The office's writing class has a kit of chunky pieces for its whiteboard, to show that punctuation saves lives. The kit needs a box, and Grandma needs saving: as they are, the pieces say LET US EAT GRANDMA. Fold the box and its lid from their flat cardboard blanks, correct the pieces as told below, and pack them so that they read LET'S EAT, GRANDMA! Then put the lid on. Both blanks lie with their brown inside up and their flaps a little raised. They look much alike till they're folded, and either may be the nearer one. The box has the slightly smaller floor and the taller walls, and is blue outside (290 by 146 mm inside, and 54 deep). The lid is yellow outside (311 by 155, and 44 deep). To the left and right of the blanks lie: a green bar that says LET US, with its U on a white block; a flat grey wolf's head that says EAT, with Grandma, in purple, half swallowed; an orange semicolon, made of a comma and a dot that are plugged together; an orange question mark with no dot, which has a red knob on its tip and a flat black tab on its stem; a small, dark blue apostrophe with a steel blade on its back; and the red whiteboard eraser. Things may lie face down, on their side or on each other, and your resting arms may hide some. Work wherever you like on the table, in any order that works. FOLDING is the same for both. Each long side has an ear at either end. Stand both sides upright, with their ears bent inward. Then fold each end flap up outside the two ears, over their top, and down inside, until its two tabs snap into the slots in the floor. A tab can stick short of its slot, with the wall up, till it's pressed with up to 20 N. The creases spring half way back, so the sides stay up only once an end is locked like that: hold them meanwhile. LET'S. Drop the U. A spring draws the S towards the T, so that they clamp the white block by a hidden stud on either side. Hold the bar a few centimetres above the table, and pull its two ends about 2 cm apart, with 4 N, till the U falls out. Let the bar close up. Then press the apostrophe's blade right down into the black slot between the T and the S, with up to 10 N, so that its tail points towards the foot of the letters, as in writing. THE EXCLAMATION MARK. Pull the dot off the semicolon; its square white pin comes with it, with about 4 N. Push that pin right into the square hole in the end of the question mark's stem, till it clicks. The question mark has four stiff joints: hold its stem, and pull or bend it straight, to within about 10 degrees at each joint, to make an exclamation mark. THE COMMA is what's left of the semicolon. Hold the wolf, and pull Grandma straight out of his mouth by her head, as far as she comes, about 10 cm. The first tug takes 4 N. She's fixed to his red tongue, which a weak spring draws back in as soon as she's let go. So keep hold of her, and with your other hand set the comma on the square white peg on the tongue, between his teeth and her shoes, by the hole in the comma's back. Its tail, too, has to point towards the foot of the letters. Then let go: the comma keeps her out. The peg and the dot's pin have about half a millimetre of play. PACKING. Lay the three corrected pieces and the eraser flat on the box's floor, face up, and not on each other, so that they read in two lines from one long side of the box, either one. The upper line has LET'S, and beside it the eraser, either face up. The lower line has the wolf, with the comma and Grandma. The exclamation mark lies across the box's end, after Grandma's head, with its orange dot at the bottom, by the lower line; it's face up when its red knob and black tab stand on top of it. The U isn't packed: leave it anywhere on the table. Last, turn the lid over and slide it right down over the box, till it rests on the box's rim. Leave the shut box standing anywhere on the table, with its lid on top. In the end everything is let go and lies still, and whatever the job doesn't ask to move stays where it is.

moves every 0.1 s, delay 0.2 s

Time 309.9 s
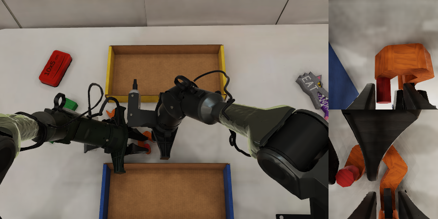C566 R495709319475597501500499600018 L487707313568573501497501600025

L500503502
L500503502
L500503502
R500500499500500500482 L500503502501500501475
R500500500500500500482 L501502502501500501475
R501500499500500500495 L501500502501500501489
R501500498499500500496 L500500502
